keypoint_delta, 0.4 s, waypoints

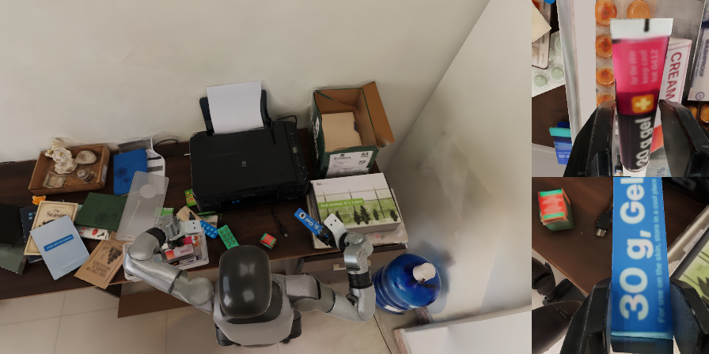R 187 982 381, -51 71 49, 70 1 72, 31. L -317 1069 382, 0 100 -2, 26 -2 -96, 25. Camera 1131, 0 85 52, 100 0 0

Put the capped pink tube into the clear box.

R500500500521500522478500478 L500509501499500507502499494
